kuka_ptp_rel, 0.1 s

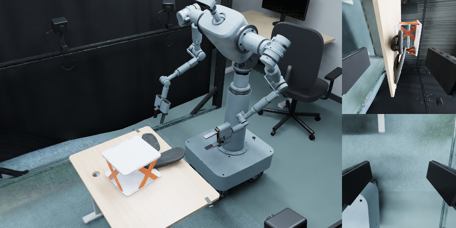R joints 116 -77 -88 -80 17 51 -8, 402 -395 -62, 27 2 -96, 3 -100 -1, 88. L joints -83 -109 111 -70 -1 -55 -60, 369 169 81, 99 -8 -14, 14 -3 99, 88. Base. Head 0 48. Camera 1425 1417 1411, -44 -70 -56, -85 53 0

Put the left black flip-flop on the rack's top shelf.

R: GRIP(86.8)
SET_base({forward 4.4, left -0.9, turn_left 0.00})
